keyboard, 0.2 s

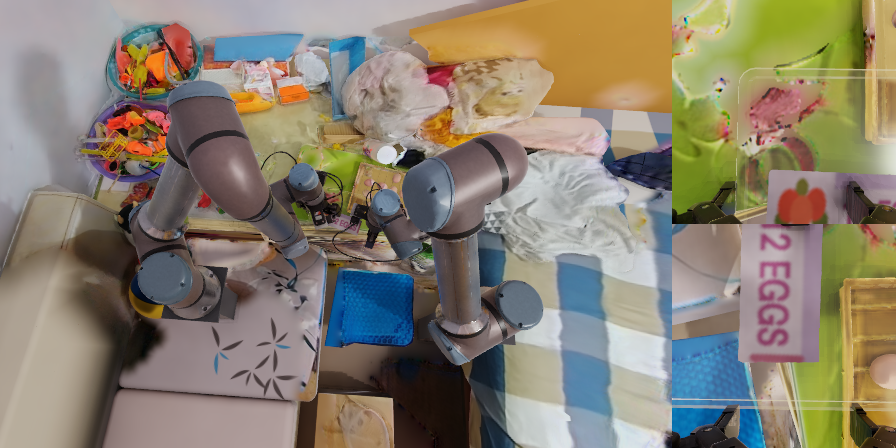R 143 1241 424, -1 100 7, 32 -6 95, 88. L -37 1223 479, 15 99 2, 95 -13 -28, 87. Camera 1295, 1 94 34, 100 -1 0

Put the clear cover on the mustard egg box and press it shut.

R> s2 L> a1 s3
